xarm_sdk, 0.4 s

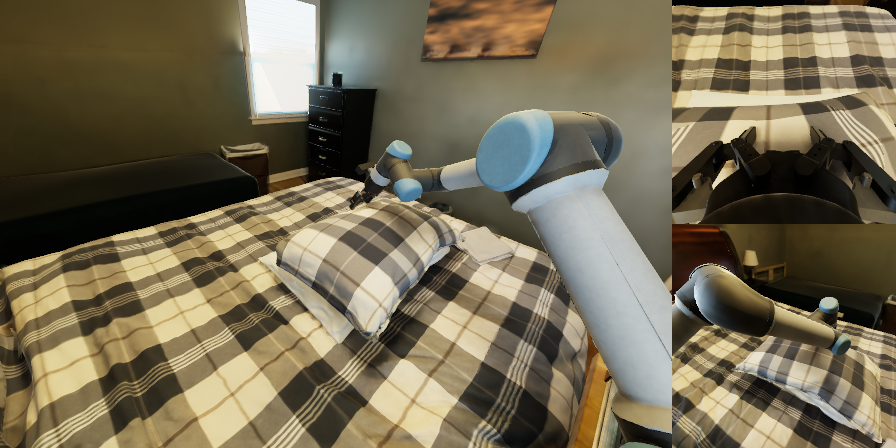R 886 -183 204, 50 4 -87, 7 -100 -1, 85. Camera 261 488 644, 65 -57 -51, -64 -77 5
arm.set_servo_cartesian([886.4, -183.3, 204.1, -179.6, -30.0, 3.6])
arm.set_gripper_position(849)

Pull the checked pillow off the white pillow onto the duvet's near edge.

arm.set_servo_cartesian([852.0, -182.6, 205.2, -179.8, -27.0, 2.4])
